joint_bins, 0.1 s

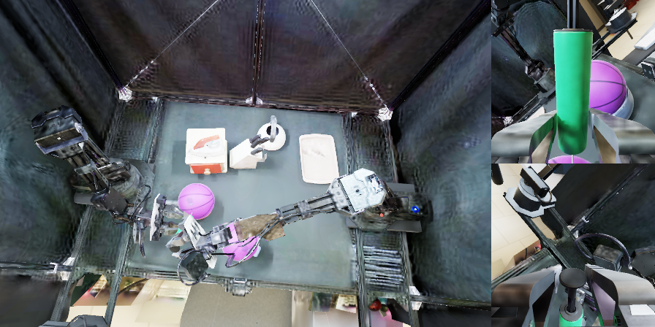R joints 21 32 -30 -14 23 -27, -241 188 272, -25 87 -43, 64 48 60, 25. L joints -61 -8 72 119 70 -117, -152 181 172, -11 -99 -10, -75 15 -65, 24. Camera -296 0 1042, 39 1 -92, 8 -100 2

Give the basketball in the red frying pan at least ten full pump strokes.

127 128 130 129 127 126 0 128 128 128 128 128 128 0
